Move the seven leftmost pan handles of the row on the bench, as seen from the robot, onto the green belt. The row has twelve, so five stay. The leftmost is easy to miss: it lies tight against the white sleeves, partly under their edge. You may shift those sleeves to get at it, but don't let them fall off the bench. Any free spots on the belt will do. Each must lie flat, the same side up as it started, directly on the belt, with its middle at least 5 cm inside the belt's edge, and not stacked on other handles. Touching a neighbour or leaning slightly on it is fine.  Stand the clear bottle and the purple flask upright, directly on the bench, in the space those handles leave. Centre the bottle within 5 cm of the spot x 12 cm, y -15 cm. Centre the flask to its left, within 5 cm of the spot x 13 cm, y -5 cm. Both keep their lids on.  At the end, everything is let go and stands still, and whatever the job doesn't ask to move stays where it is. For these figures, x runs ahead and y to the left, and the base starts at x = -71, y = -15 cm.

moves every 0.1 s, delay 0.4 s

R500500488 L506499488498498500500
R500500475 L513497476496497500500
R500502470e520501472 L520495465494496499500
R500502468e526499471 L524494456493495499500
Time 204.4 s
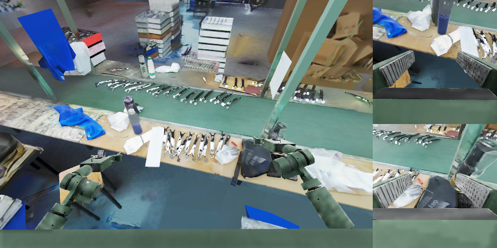C547 R608682393502566575600500498088e612638252 L397696379501566575600497501087e392641237 E500547

R501502467 L527493452492494498500
R499502468 L527494450492494498500
R499502468e518495471 L528493450492494499500
R500502467e522493471 L528494449492493499500
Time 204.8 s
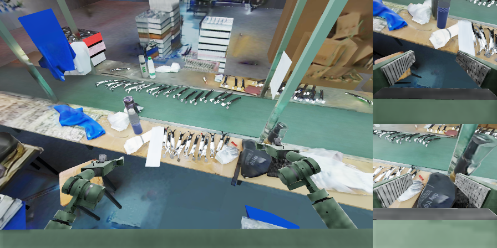C547 R608682383502565576600501497087e616639244 L403694367498571570600497506086e400641231 E500547

R501502467 L529493450492493498500
R500501467 L529493448491494498500
R500502468 L527493450492494499500
R500502467 L528494449492494499500e513488478
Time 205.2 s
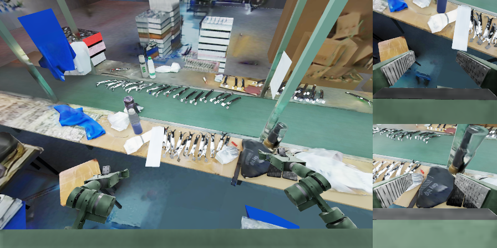C547 R608682368502565576600500498087e623638229 L416690342492580559598497517086e418637217 E500547

R500502470e506491472 L526494452492494499500e504492483
R500502474e506491476 L523494457493495499500
R500501486 L519496467494496499500
R499501496 L514497475495497499500
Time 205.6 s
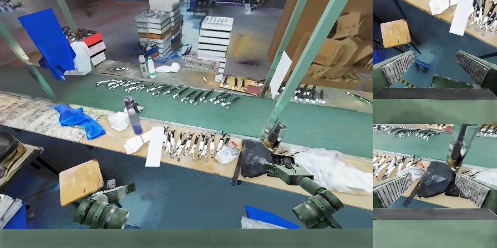C547 R608682354502565576600500498087e625635216 L428687320488587547596498528086e430631207 E500547

L507498488e495502498
L502500497e492505501
hold
hold
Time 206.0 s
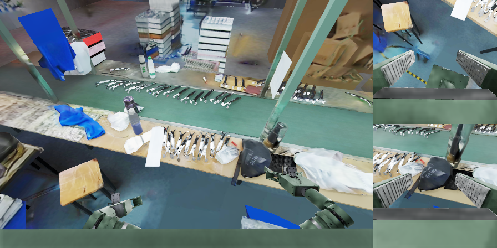C547 R608682347502566575600500498087e626632209 L436685305487591538594500534086e433628202 E500547

hold
B504502496
B509503492
B514505488
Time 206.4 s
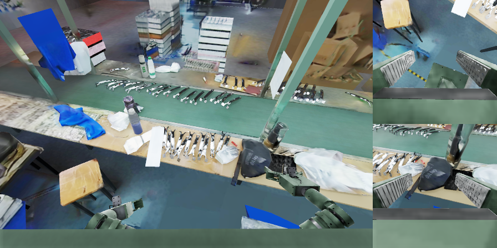C547 R608682347502566575600500498087e626632209 L437685304487592538594500534086e432628202 E500547

B517506486
B518507484
B518507483
B518507483
B518506483
B518506483
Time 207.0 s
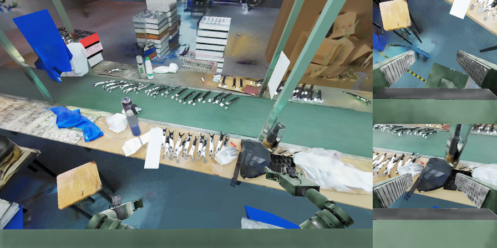C547 R606682345502566575600500498087e625632206 L435684302487592538594500534086e431627200 E500547

B518506483
B518507483
B518507483
B518507483
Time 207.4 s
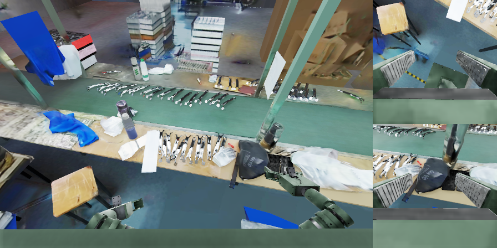C547 R608683348501566575600500498087e627633209 L437686304486592538594500534086e433629202 E500547

B518507483
B518507483
B518507483
B518507484
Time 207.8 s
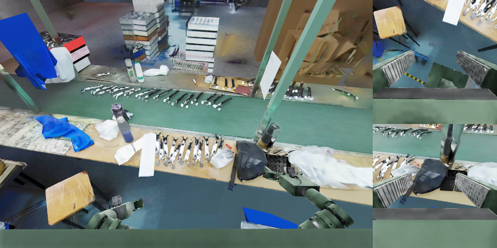C547 R603682348501566575600500499087e623632210 L433684303486592538594500535086e429627201 E500547

B518507483
B518507483
B519506483
B519506483
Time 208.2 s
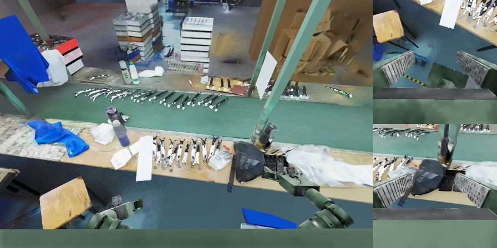C547 R607683347502566575600500497087e625633209 L436685305487592538594500534086e431628202 E500547

B519506483
B518507483
B518507483
B518507483
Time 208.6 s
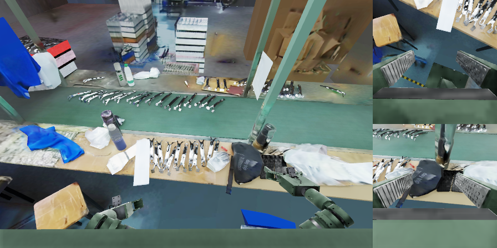C547 R609680348501566575600500498087e628630210 L438682305487592538594500534086e434625203 E500547

B518507483
B518507483
B518507483
B518507483
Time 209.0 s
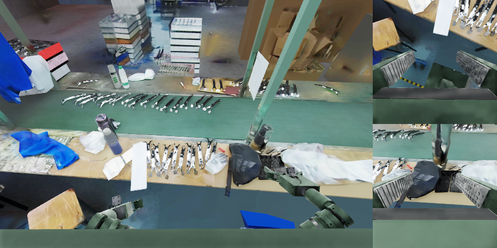C547 R606683348501566575600500498087e626633210 L435685304486592538594500535086e432628202 E500547

B518507483
B518507483
B518507483
B518507483
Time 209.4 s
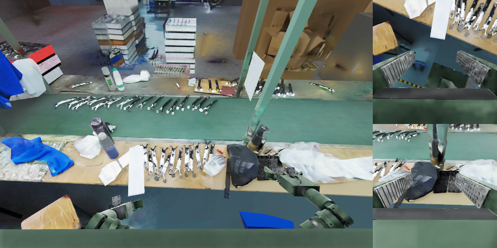C547 R609681344501566575600500499087e628631206 L438684299486592538594500535086e435627197 E500547

B518507483
B518506483
B518506484
B518506484
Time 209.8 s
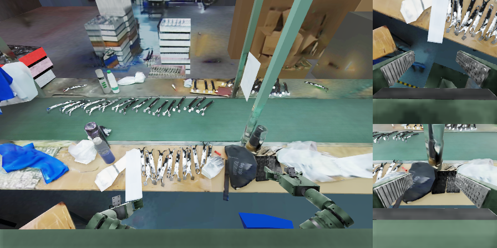C547 R608678348501566575600500499087e627628210 L437681304486592538594500535086e433624201 E500547

B518507483
B518507483
B518507483
B518507483
